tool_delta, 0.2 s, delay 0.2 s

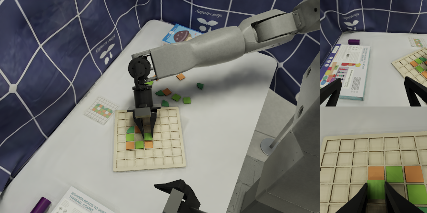R -40 729 400, 11 69 -71, -99 8 -7, 24. L -21 580 140, -84 36 40, 42 -1 91, 89. Camera 757, 0 82 57, 100 0 0

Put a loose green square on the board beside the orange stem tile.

R493500500499499500494 L499496499500501500500
